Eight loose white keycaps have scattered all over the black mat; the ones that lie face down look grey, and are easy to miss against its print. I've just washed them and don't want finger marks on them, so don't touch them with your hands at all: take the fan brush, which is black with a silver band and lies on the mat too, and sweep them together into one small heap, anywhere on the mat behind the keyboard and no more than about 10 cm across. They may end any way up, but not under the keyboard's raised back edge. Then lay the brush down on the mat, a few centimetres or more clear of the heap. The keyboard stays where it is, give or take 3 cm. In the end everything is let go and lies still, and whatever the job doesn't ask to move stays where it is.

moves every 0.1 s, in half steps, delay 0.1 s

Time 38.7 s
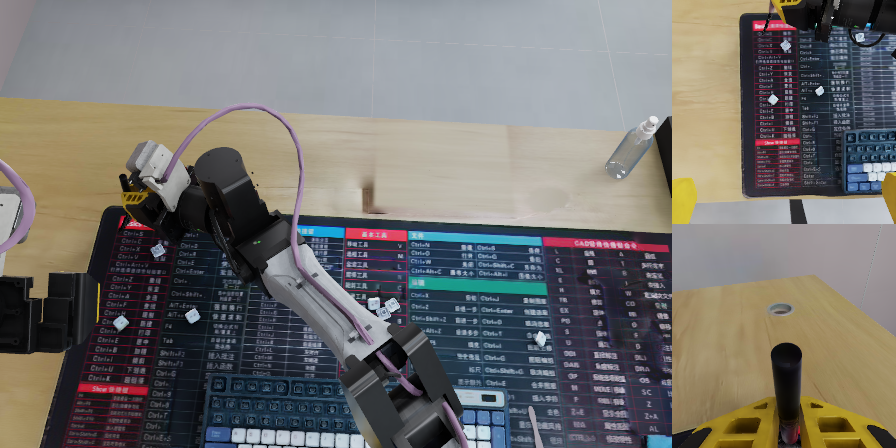C562 R430681363408520533534500594010 L430634307505588547600498494094

R483536479494494492491
R483538481494494492491
R483540481494494492491
R483538481494494492491
R485534481494496492491
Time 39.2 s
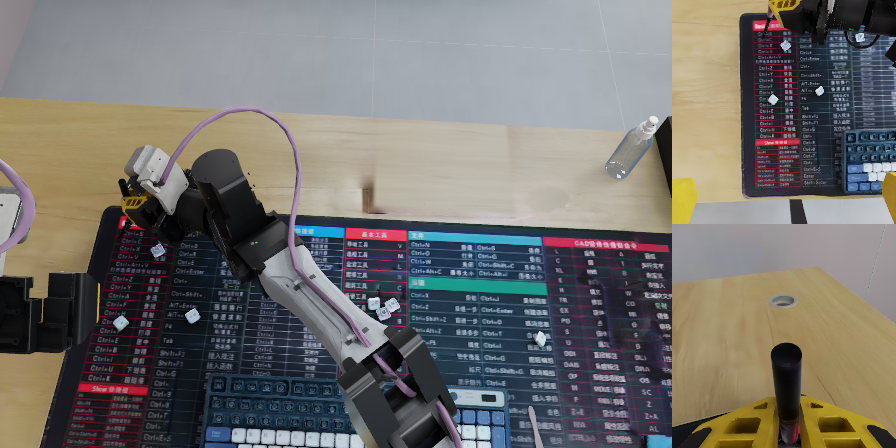C562 R429684363408523532533500594010 L430634307505588547600498494094

R487526481494496494491
R487520481496496494491
R487518481496496494491
R487518481496496494491
R487518481496496496491
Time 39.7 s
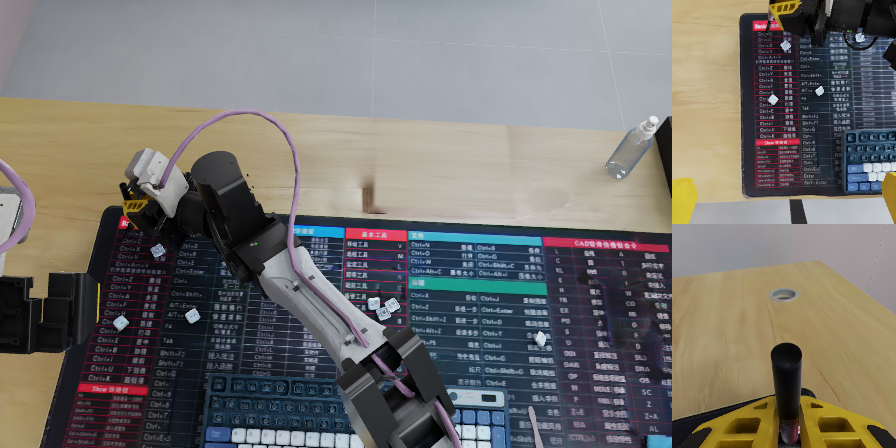C562 R429685363408524532533501595010 L430634307505588547600498494094

R487516483496496496491
R487516483496496496491
R487516483496496496491
R487516483496496496491
R487516483496496496491
R487514483496496496491
R491512488
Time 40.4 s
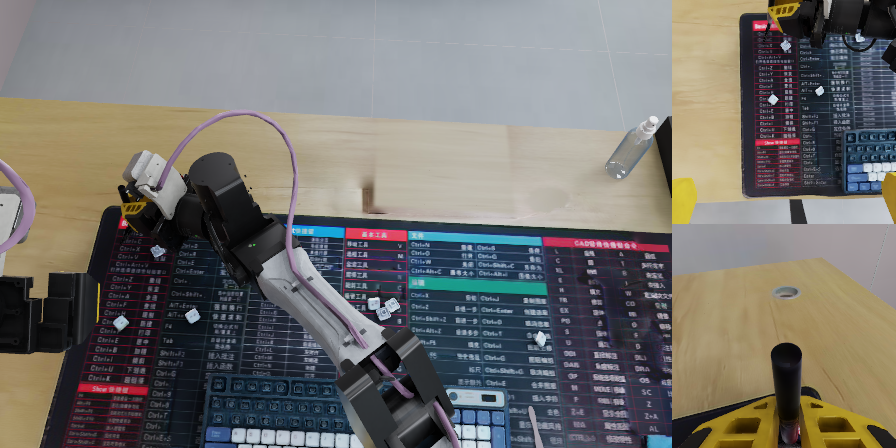C562 R428686362408525531532501595010 L430634307505588547600498494094

R496508494
R502506500
R502504502
hold
hold
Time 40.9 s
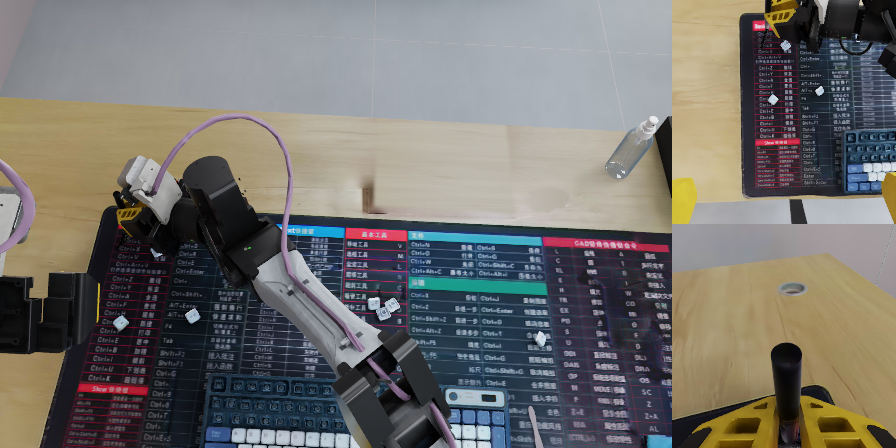C562 R427687361408526529531502595010 L430634307505588547600498494094

hold
hold
hold
hold
hold
hold
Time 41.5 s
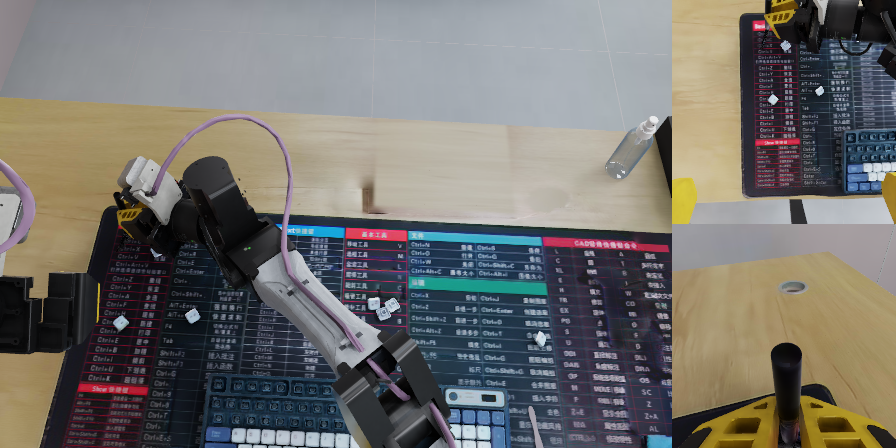C562 R427687360408526529531502595010 L430634307505588547600498494094

hold
R506510500500500498491
R508520498502498496491
R510532495500498492491
R512538493500496492491
R525542489495498486491
R539550482491498480491
R560554469484500473491
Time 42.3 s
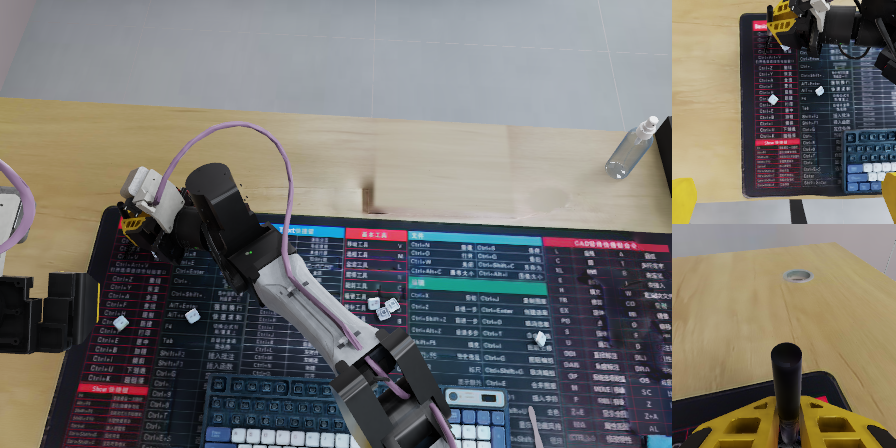C562 R428691358408528527528499596010 L430634307505588547600498494094

R580568460476500463491
R574570464474502465491
R584570461474494465491
R594572453472488464491
R607566446474488463491
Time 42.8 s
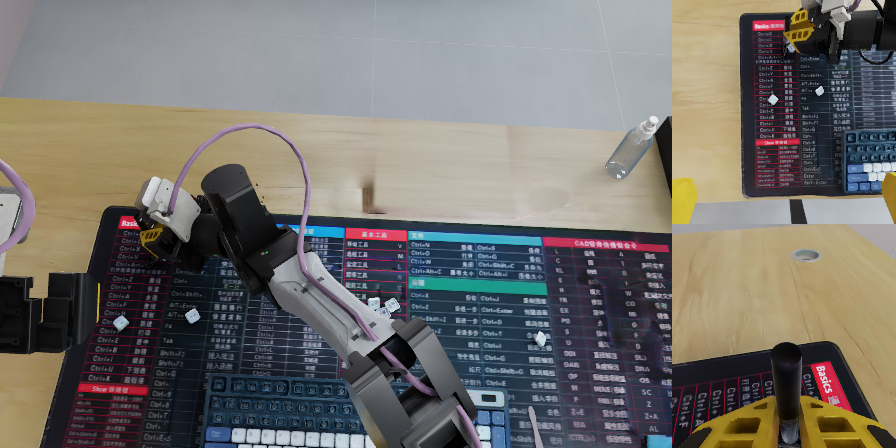C562 R437691353410538522523497597010 L430634307505588547600498494094

R617564445474490463491
R619562443474492463491
R617558443474494465491
R617556443476496467491
R617554443476498469491
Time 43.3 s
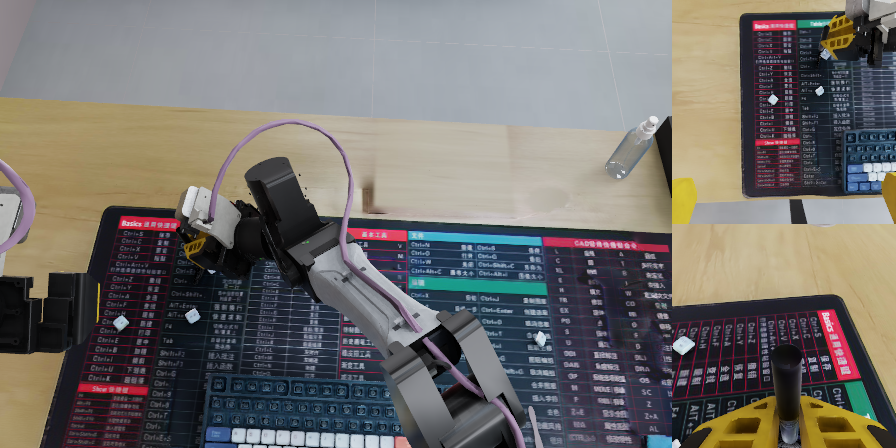C562 R452691349413547516517497599010 L430634307505588547600498494094

R619550445478500473491
R619546447481502477491
R621544445481502479491
R619542447481502481491
R592540453481502483491
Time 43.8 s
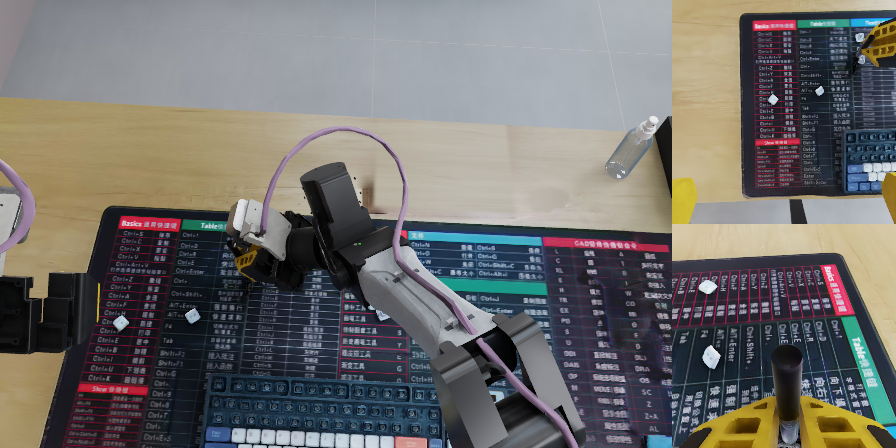C562 R472692344416553515515496599010 L430634307505588547600498494094

R589540449479502485491
R593540443479502487491
R583538445479502487491
R593538447477504485491
R597536445479504487491
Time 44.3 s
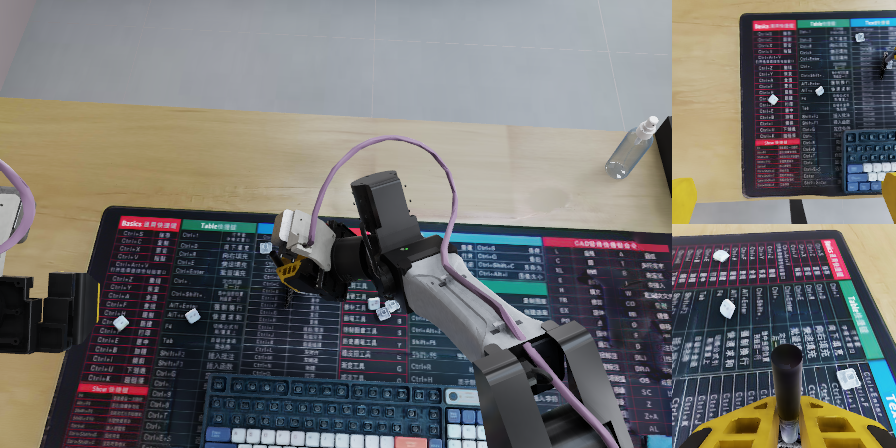C562 R485692341417553514515496599010 L430634307505588547600498494094

R583536445479504487491
R591534445479504487491
R593534445479502487491
R579534446479502487491
R573532448479504487491
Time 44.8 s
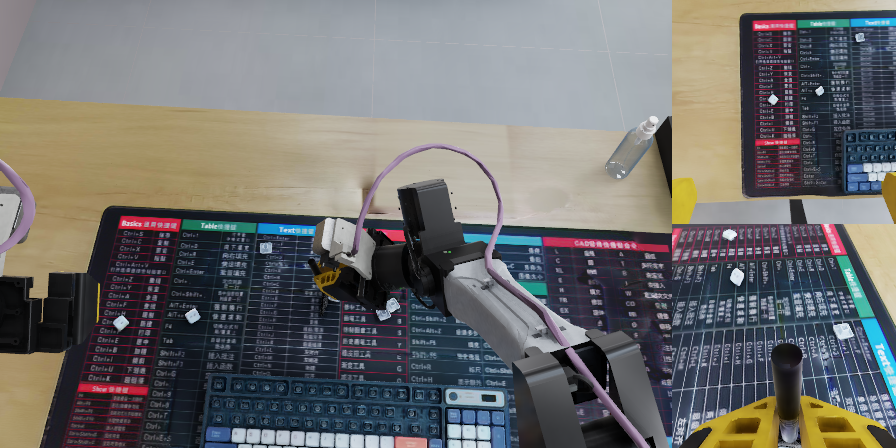C562 R497692338417554514515497599010 L430634307505588547600498494094

R561530451481504489491
R545512453481504489491
R532494458481504489491
R516458463483504491491
R502420470488504493491
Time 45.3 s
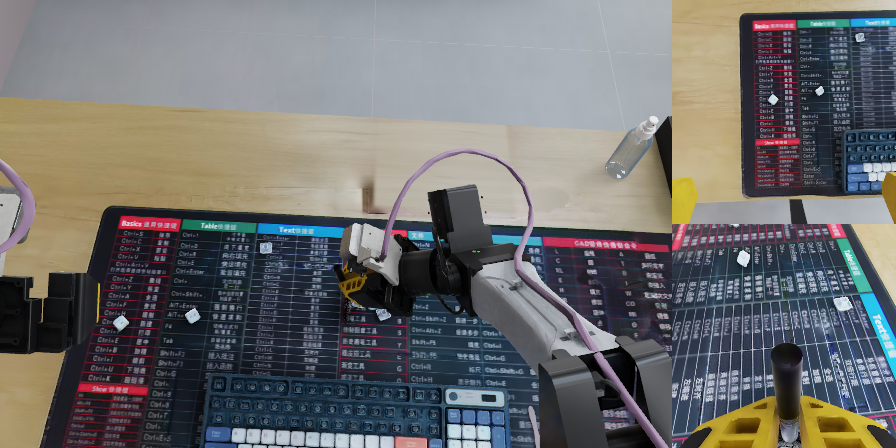C562 R504692334418556512515501599009 L430634307505588547600498494094

R480394495494508496491
R461378516500512500491
R442412529500516500491
R436452534496520500491
R438484541494524500491
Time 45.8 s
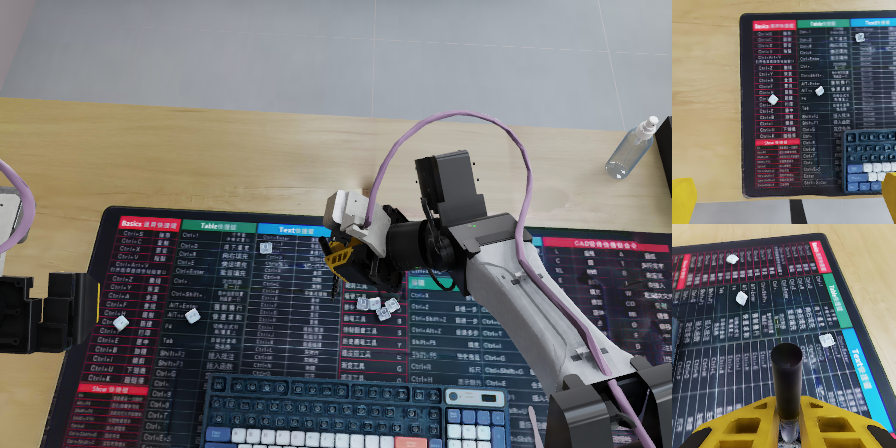C562 R498676339418556516519499598010 L430634307505588547600498494094

R439500555494528500491
R439508563494528498491
R438506566496530500491
R438496568498530500491
R438494568500530500491
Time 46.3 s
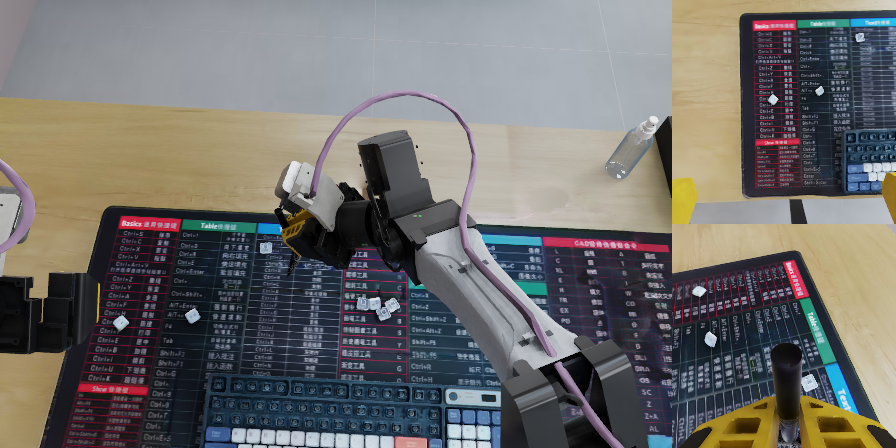C562 R482677350421556525531501595009 L430634307505588547600498494094

R438494570500530500491
R461496548498524500491
R461500548498524500491
R457502552498524498491
R449500559498524498491
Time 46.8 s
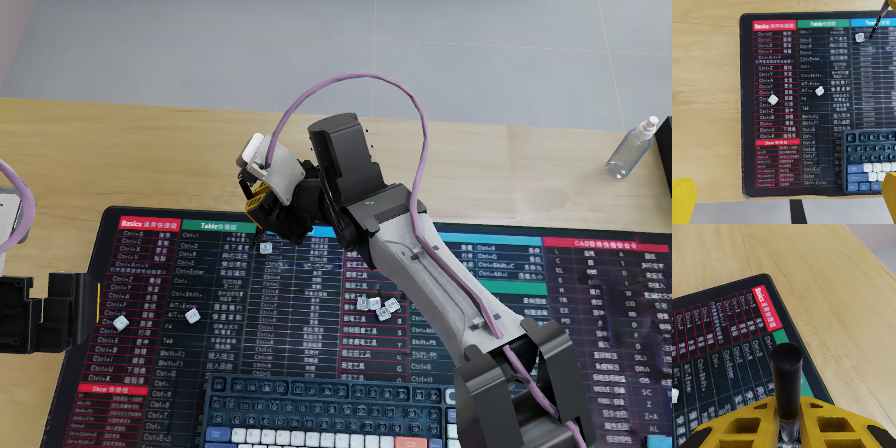C562 R472677360424555534541501591009 L430634307505588547600498494094

R460506538496520498491
R475526519492518496491
R489536515492516494491
R493538516494514496491
R493534514494512496491
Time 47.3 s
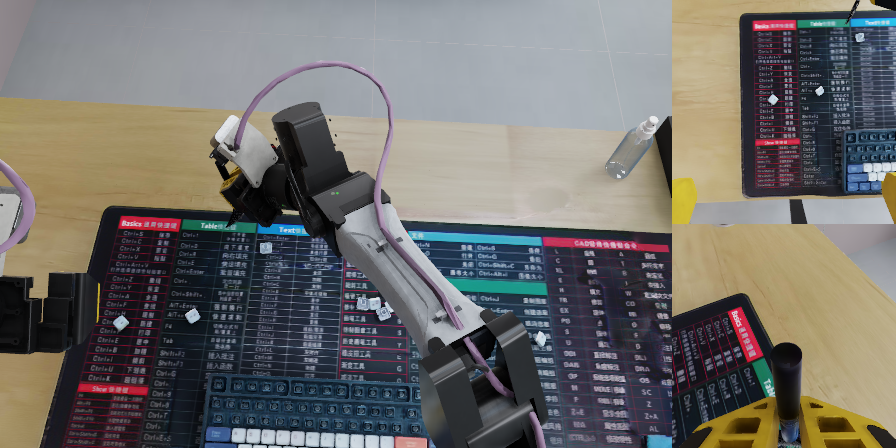C562 R465679367427556540548500588009 L430634307505588547600498494094

R493526510496510496491
R492514506500508498491
R494510502
R496512500
R498518502
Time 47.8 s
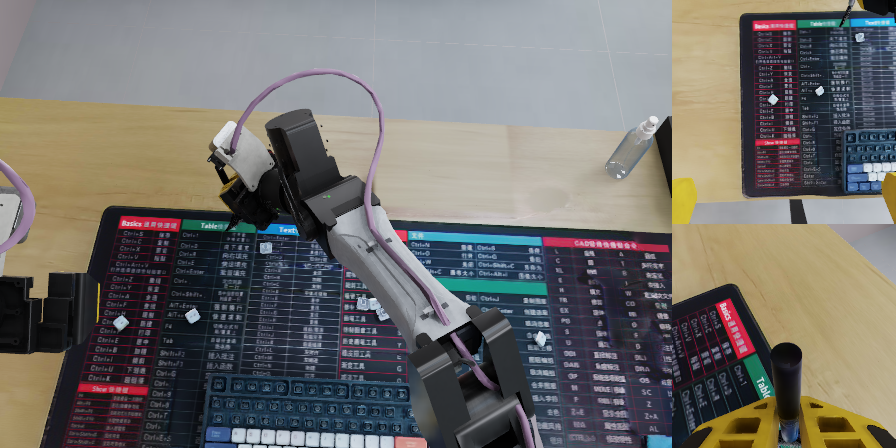C562 R464684368429557541551501586009 L430634307505588547600498494094

R500524500
R500526498
R500524498
R500518500
R500516500
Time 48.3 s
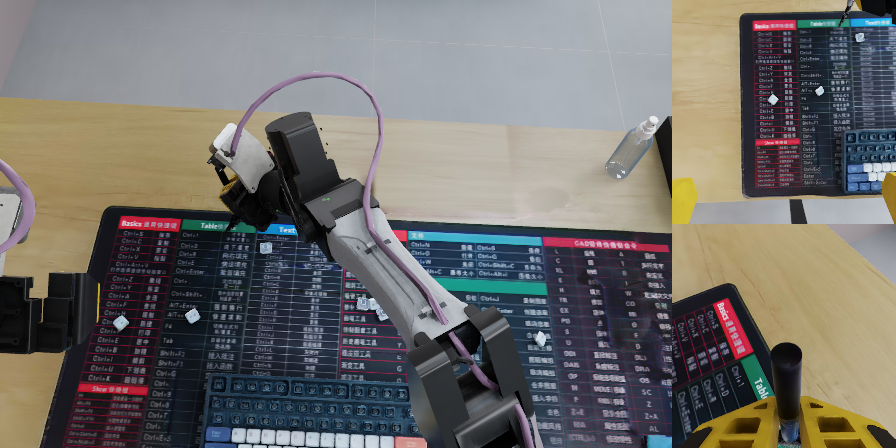C562 R464685369429557542551501586009 L430634307505588547600498494094

R500514498
R500514498
R500514498
R500514498
R500514498
R500514498
R500512498
R500506498
hold
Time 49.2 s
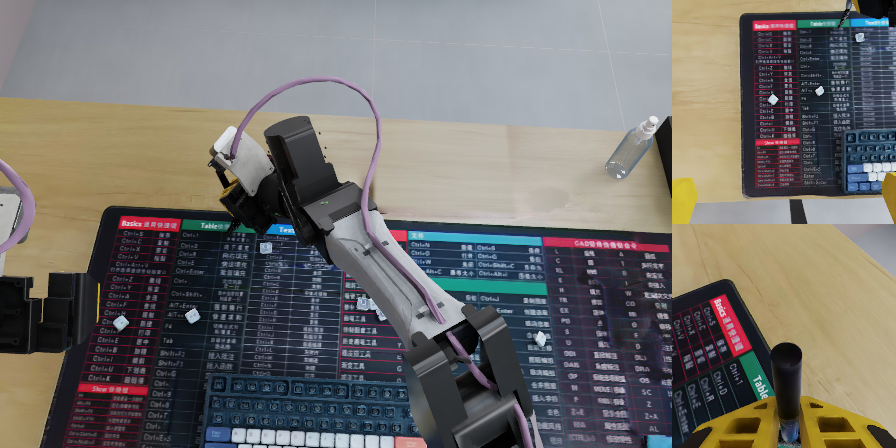C562 R464687369430558542552501585009 L430634307505588547600498494094

hold
hold
R504504500
R506510502504500502491
R510516499
R512516497504500500491
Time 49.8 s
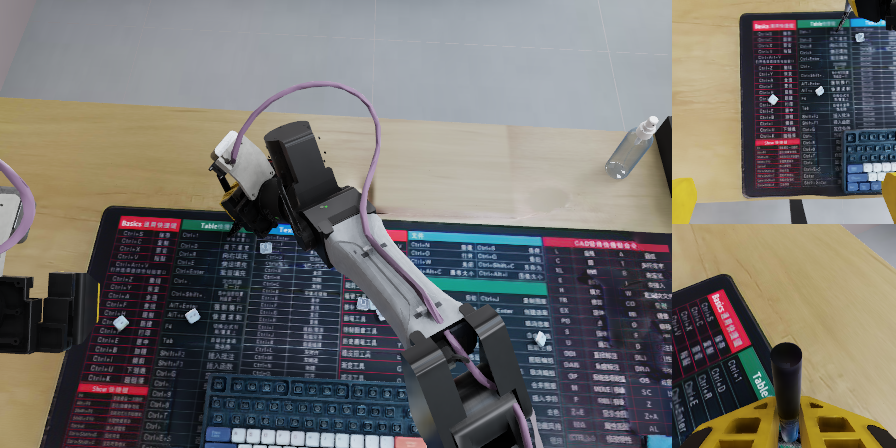C562 R464692368431559542553502585009 L430634307505588547600498494094

R520502493
R531508482502496498491
R552516463496492494491
R565524446489488491491
R583530437485488489491
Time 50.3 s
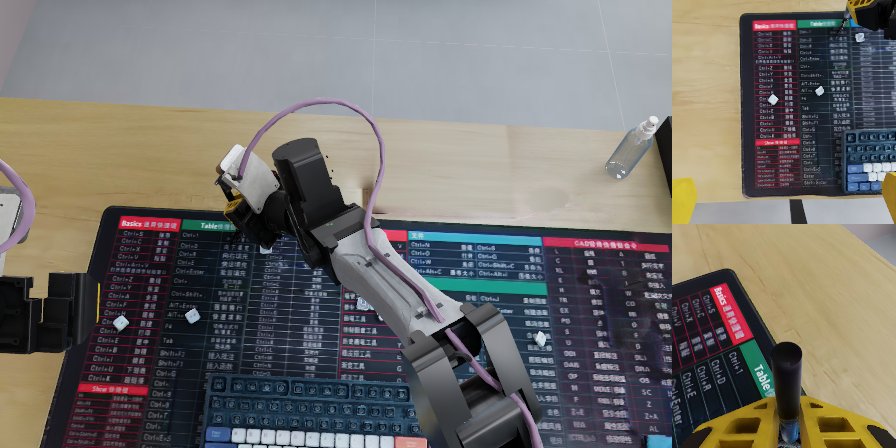C562 R466692364428554543550498587009 L430634307505588547600498494094

R592536433483492487491
R579538444483494487491
R577538440483496489491
R578540434481498489491
R573540436481500487491
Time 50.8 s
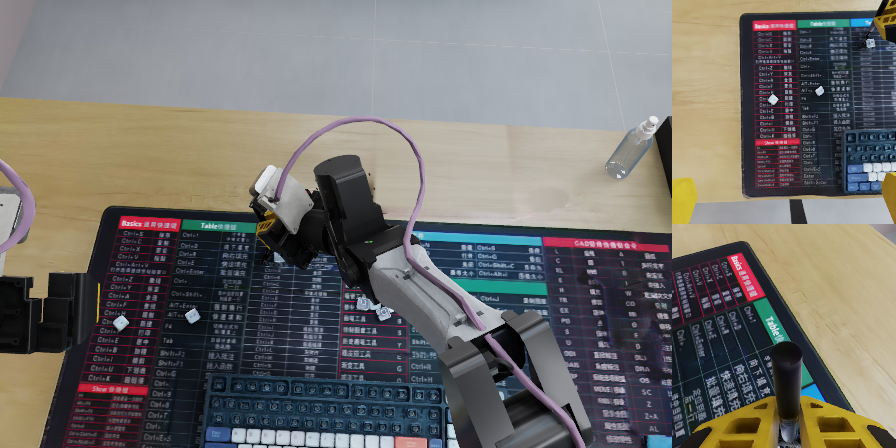C562 R477692357427555541547497588009 L430634307505588547600498494094

R578538434479500487491
R582540429479500489491
R573538436479500489491
R577536436479500489491
R580538429479498489491
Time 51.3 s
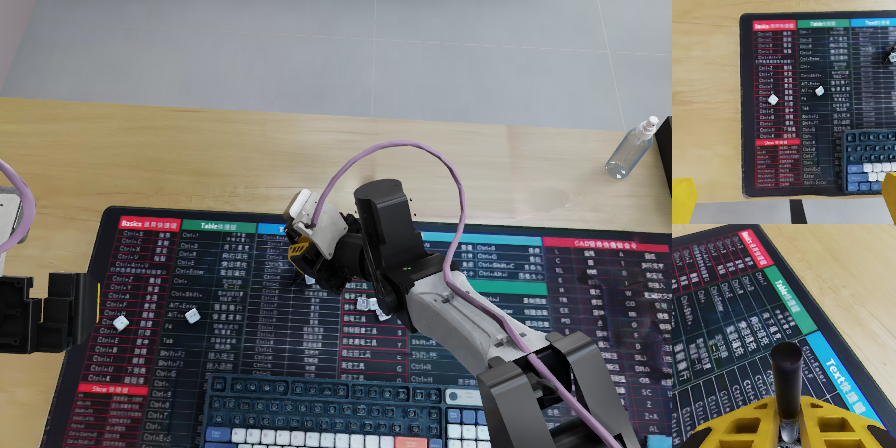C562 R488692349428556541547497588009 L430634307505588547600498494094

R570538434479498489491
R576536434479500491491
R578536430477500491491
R568536434477500491491
R561534441477500491491
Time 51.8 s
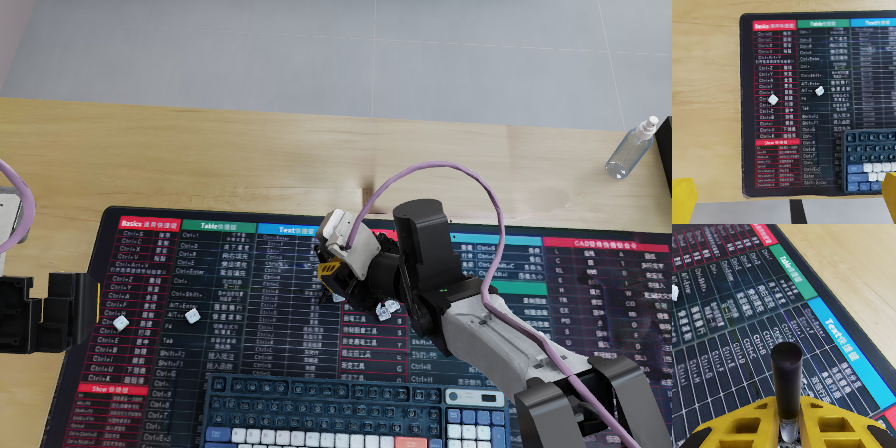C562 R500692341428556541548497588009 L430634307505588547600498494094

R553536443477500491491
R541516450480500493491
R530496460480500495491
R516456469484500499491
R509416477490498505491
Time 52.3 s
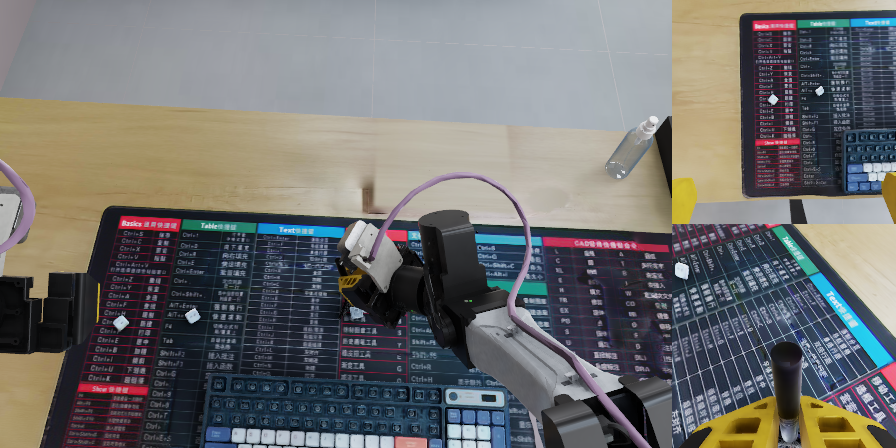C562 R505692336429559538548501588009 L430634307505588547600498494094

R479390485501494512491
R450368495511492521491
R423396492513486523491
R405428483509482524491
R403450485511482523491
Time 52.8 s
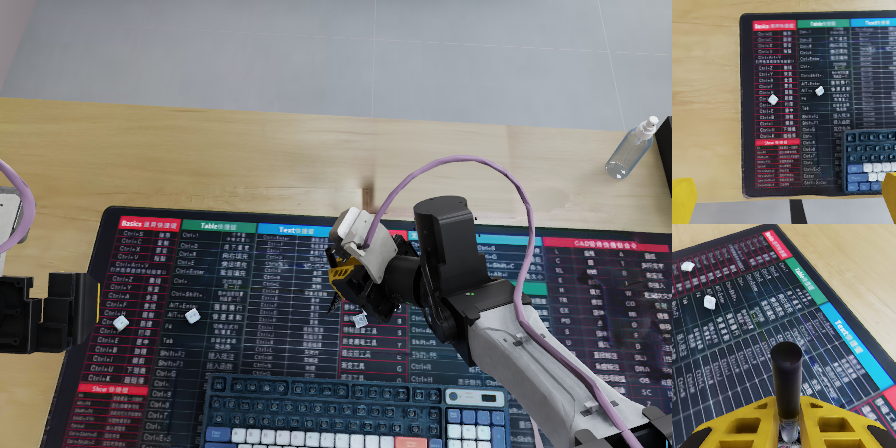C562 R497680334424554536545503589009 L430634307505588547600498494094

R403458493511484523491
R406468501511484523491
R408470501511484523491
R406464503511484523491
R404458503513484521491
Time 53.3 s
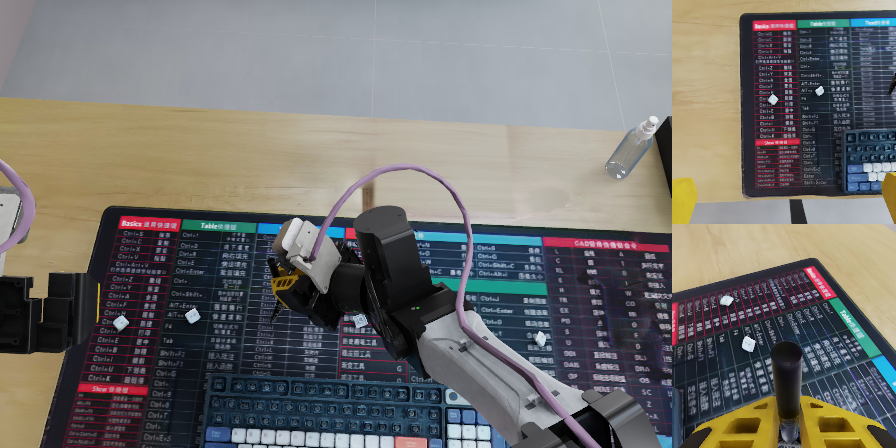C562 R481680332417546531537504593009 L430634307505588547600498494094

R400456506513484519491
R400460504511484515491
R402466503507484512491
R406470503505486510491
R432474506504490506491
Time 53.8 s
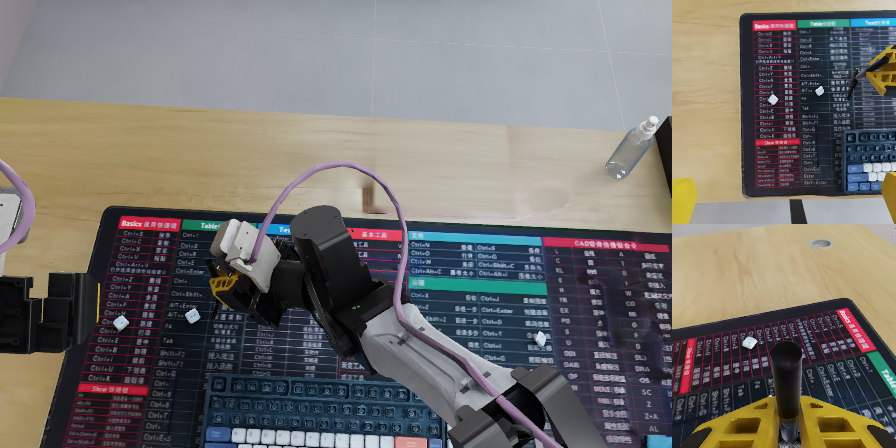C562 R459678331410538523526502597009 L430634307505588547600498494094

R434480504502490504491
R430484504500490502491
R416486503500488502491
R436492498498490500491
R436494496498490498491
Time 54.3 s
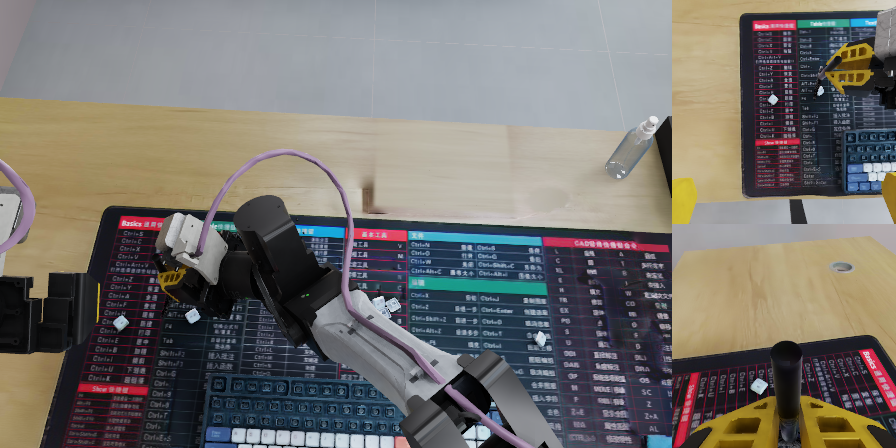C562 R445677332408535518519500598009 L430634307505588547600498494094

R432494500496492498491
R420492504498490498491
R438496497498492498491
R438500493496492496491
R434500498496490496491
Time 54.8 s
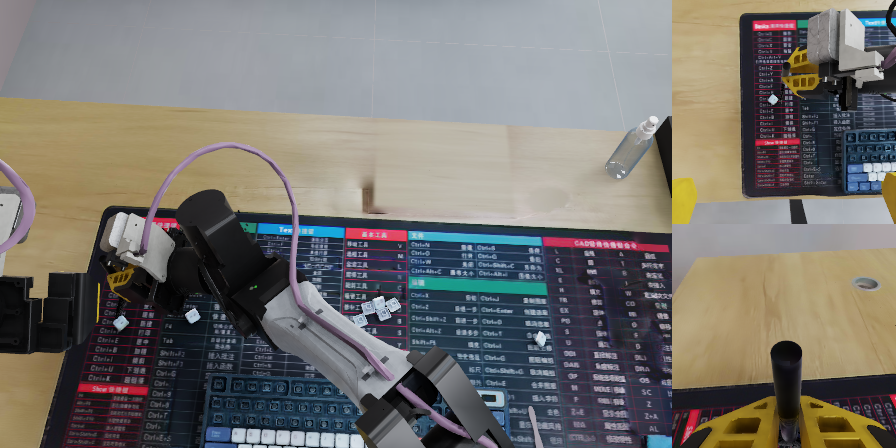C562 R431677331407535511512500599009 L430634307505588547600498494094

R424496502498490498491
R442500497496492498491
R459520490494494494491
R472530494494494492491
R478530499496496494491
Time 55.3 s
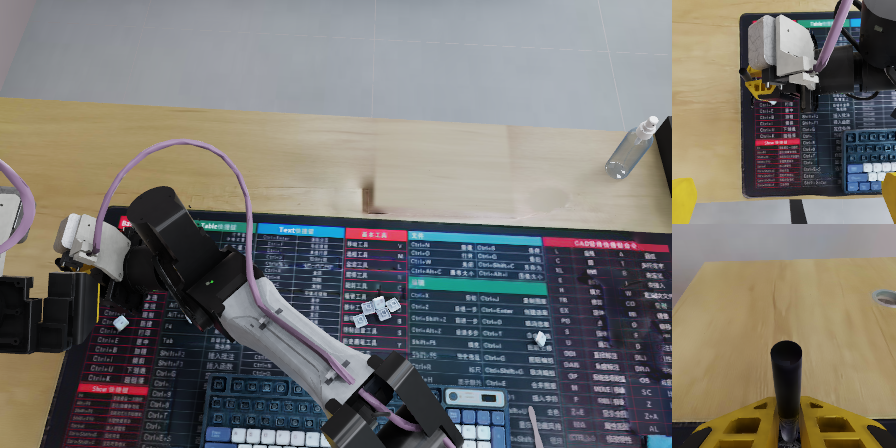C562 R418678331406534506507500600009 L430634307505588547600498494094

R482528499498496494491
R486520497498496494491
R488510499
R494506498
R498508498502498496491
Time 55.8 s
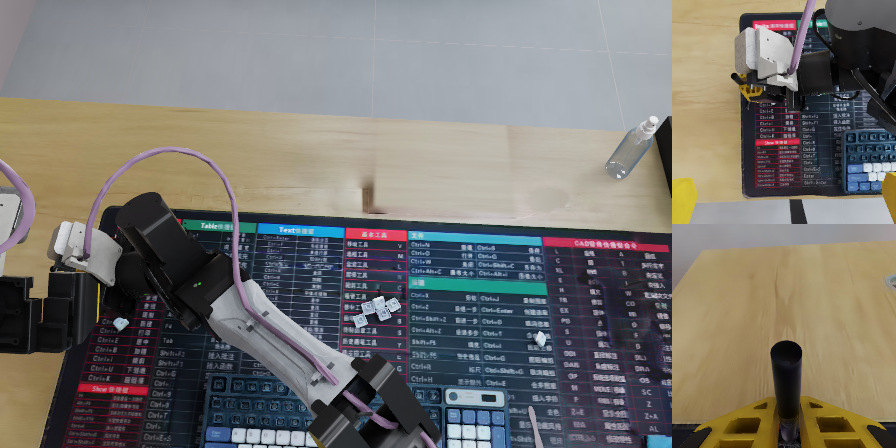C562 R414685331407537504505503600009 L430634307505588547600498494094

R498510498
R496514500502498494491
R496512500
R498504498
hold
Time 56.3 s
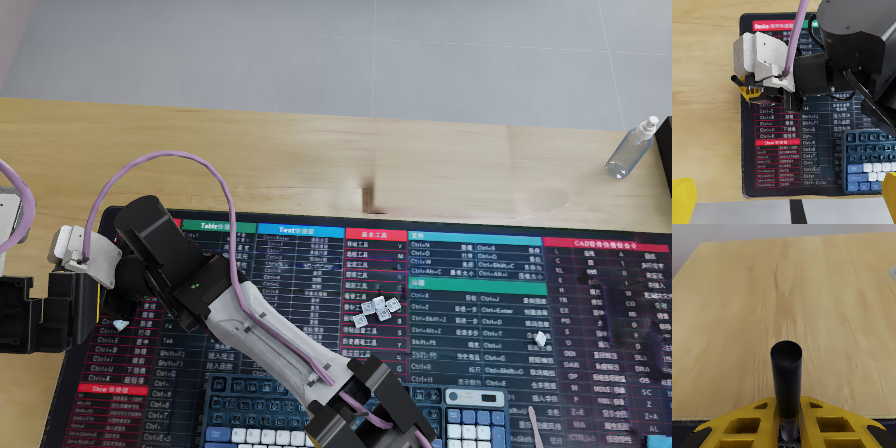C562 R414688331408539503505503600009 L430634307505588547600498494094

R500492498
R500492500
R500492498
R500492498
R500492500
R500492500
R500492500
R500490498
R500492498
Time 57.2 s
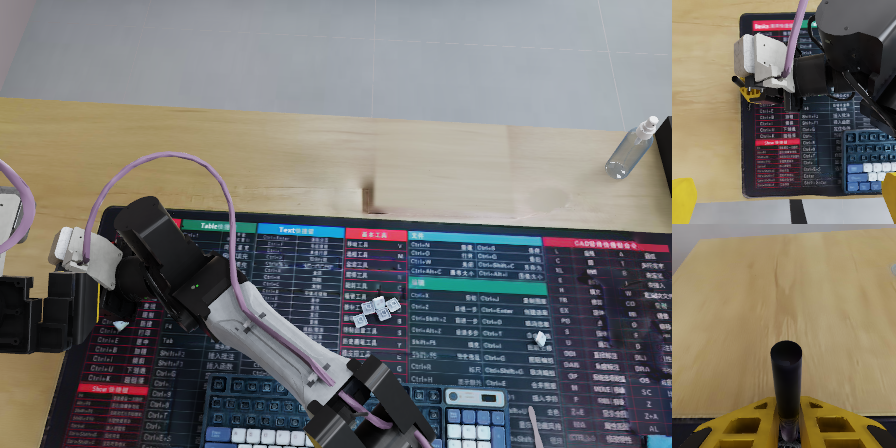C562 R414688331408540503505503600009 L430634307505588547600498494094

R498490500
R498490500
R498490500
R498492500
R500494500
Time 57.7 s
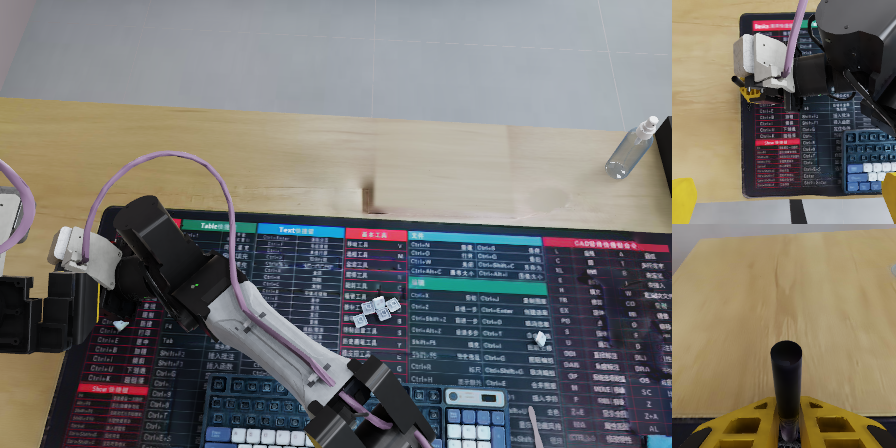C562 R414688331408540503505503600009 L430634307505588547600498494094

R500494500
R498494500
R498494500
R498494500
R498494500
R498494498
R500496500
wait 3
R504510498502498498491
R510522497502494496491
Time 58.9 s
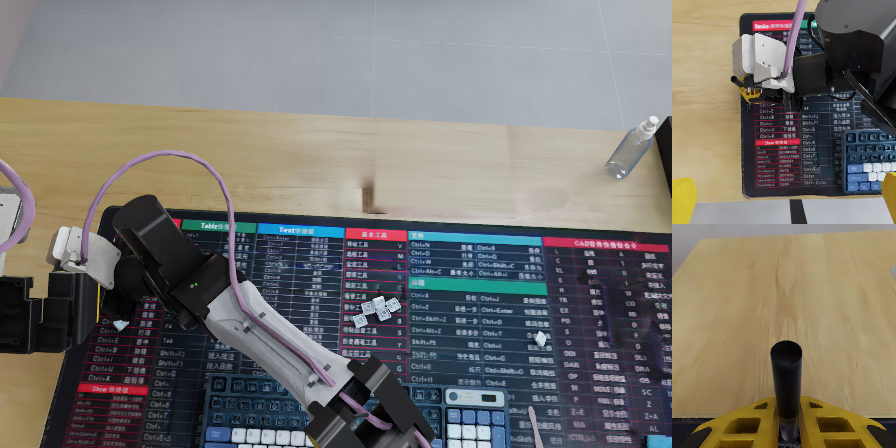C562 R414687331408540503504502600009 L430634307505588547600498494094

R514534497502492494491
R520548497500492492491
R539558488495490486491
R559564479491488480491
R581552475489482479491
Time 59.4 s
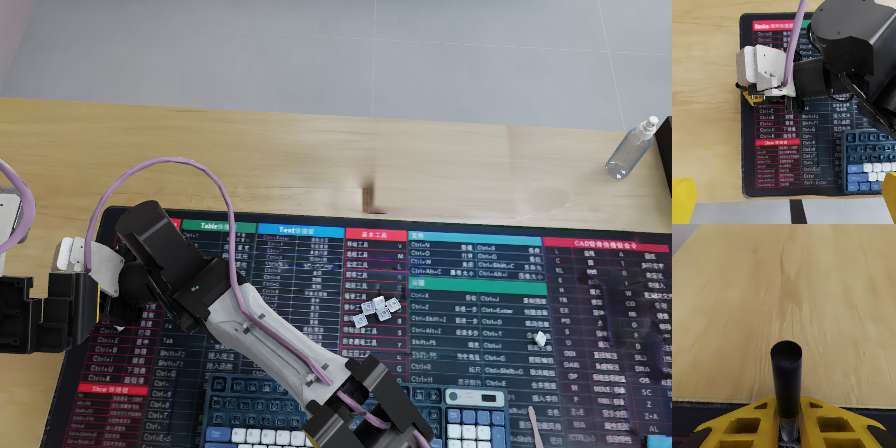C562 R415692330409542501500499600009 L430634307505588547600498494094

R605554472484478471491
R597556477480482471491
R607556478480482469491
R617558475482482467491
R601556472480486469491
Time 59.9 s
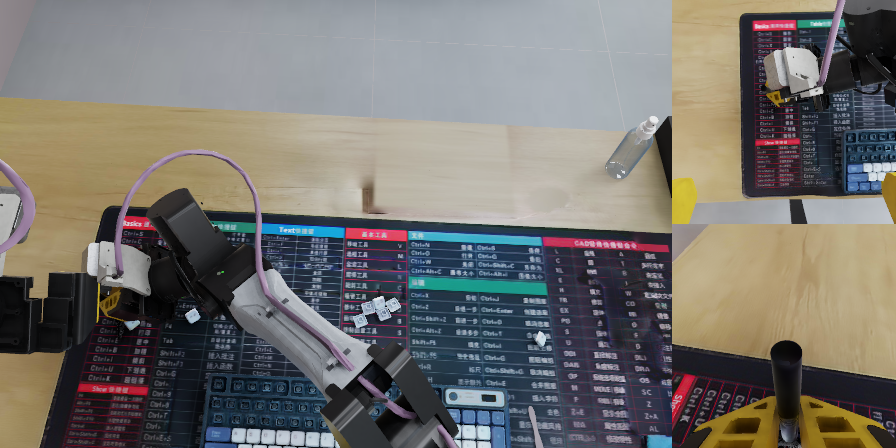C562 R427692328412547490486495599009 L430634307505588547600498494094

R609554474480492467491
R615552474482496467491
R601552472480498469491
R609548480482498471491
R615546484482494473491
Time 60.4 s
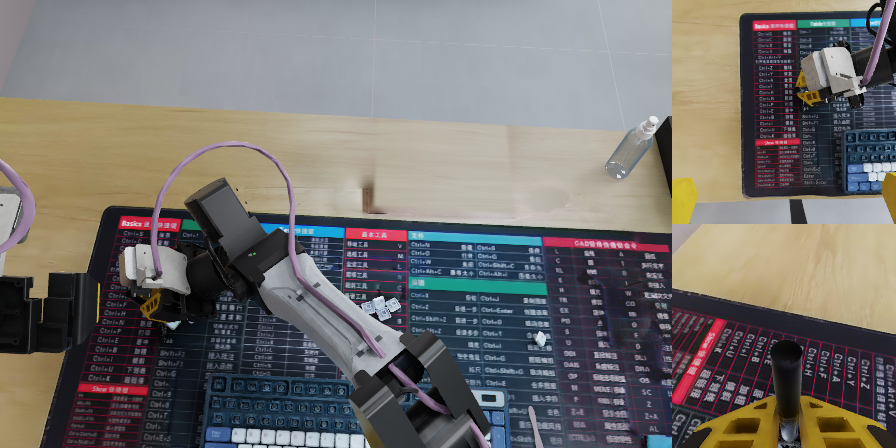C562 R439692327416553486480495598009 L430634307505588547600498494094

R605544480483496475491
R613542484481498477491
R617540483483498479491
R607538482483498479491
R613536486483500481491
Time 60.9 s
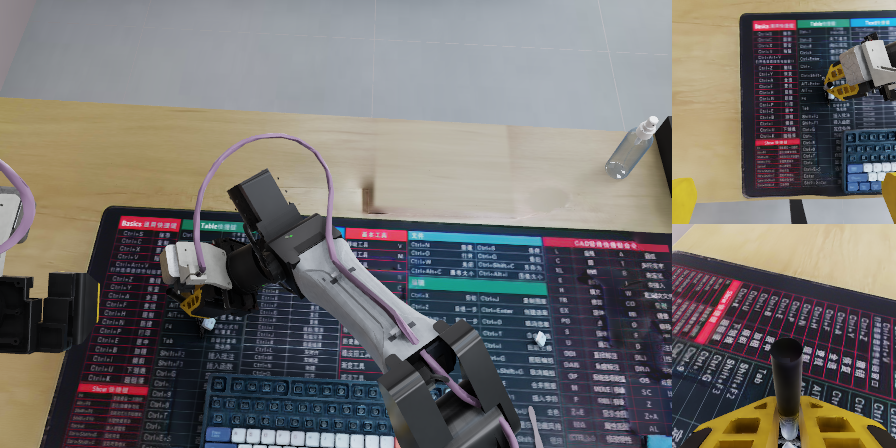C562 R454692329419556483476495597009 L430634307505588547600498494094

R617534487483502481491
R617532487483504483491
R622528491485510483491
R624528495489514485491
R616528496491516484491
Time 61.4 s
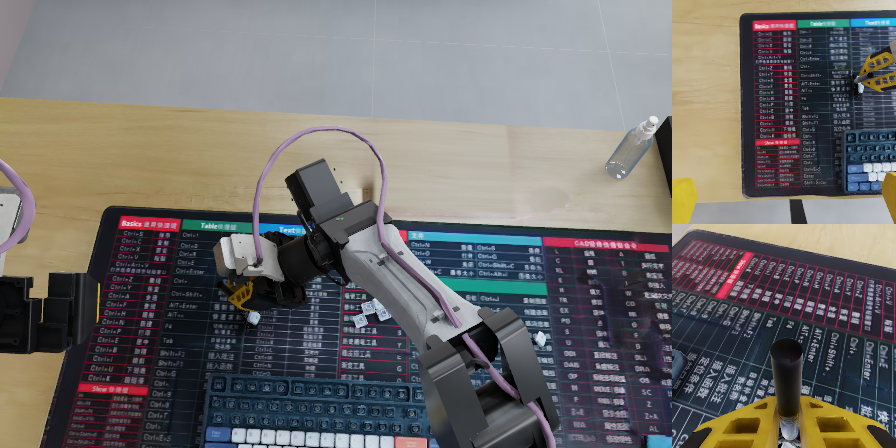C562 R470692330418554482477496597009 L430634307505588547600498494094

R616528490489516483491
R615528484487516483491
R615530476485516481491
R621530473485512481491
R621528473483508481491
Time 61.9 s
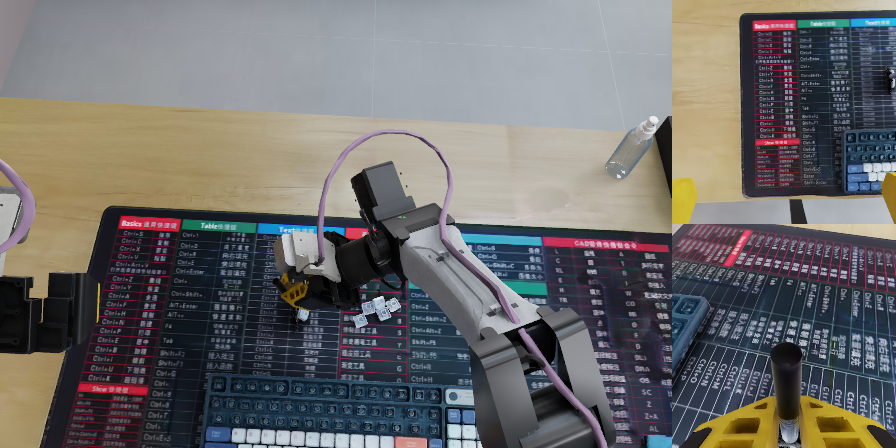C562 R486692331417554488483496599009 L430634307505588547600498494094

R613528472483504481491
R601528470485504483491
R589528471485504483491
R564510468485504481491
R542492468485502483491
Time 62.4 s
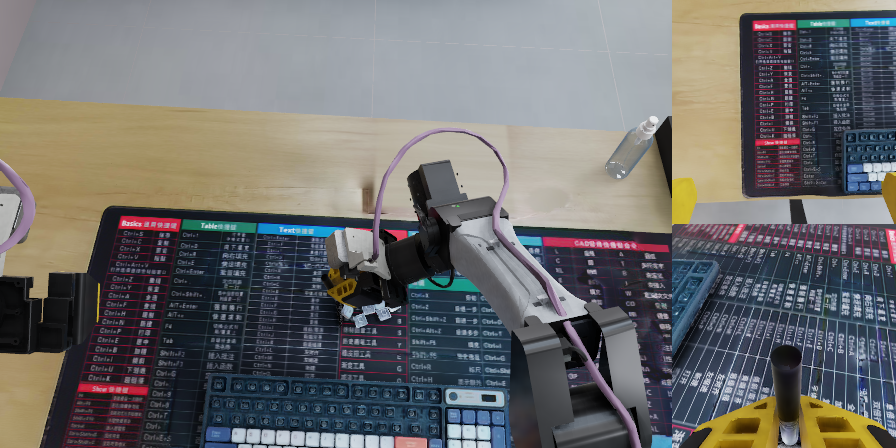C562 R501692333416554490486496599009 L430634307505588547600498494094

R524456467485502483491
R512420471485502487491
R530396470490508495491
R552378471494516500491
R578404462494520502491
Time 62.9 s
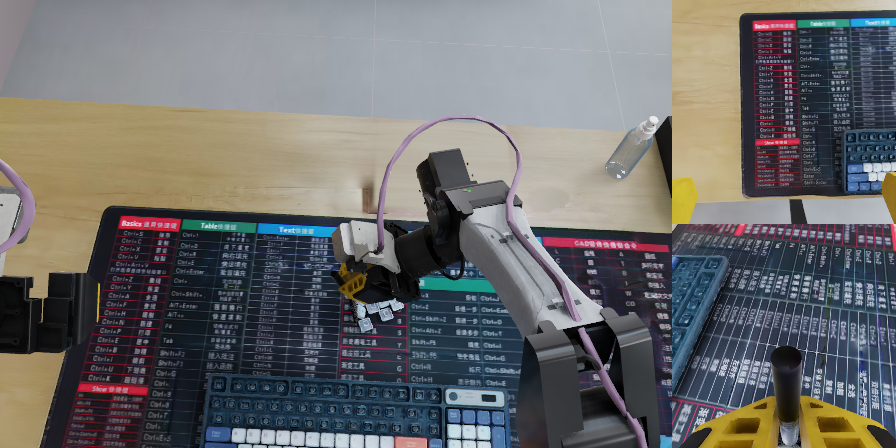C562 R504685332420559490486499599010 L430634307505588547600498494094

R598440463492524502491
R604476460488524503491
R568492464486516503491
R562488464490512505491
R566478464496514506491
